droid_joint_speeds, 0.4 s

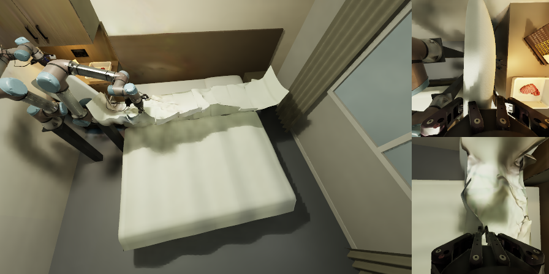R joints -193 -97 -97 -78 100 -8, -207 -693 590, 17 -1 -99, 98 -9 17, 10. L joints -87 -68 -113 -90 79 99, 336 40 646, -1 -19 -98, 100 -8 0, 45. Camera -1200 -976 1695, 49 -15 -86, -22 -97 4

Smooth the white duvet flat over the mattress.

[0.53, 0.15, -0.16, 0.10, 0.00, 0.54, 1.00, 0.00, 0.00, 0.00, 0.00, 0.00, 0.00, 0.93]
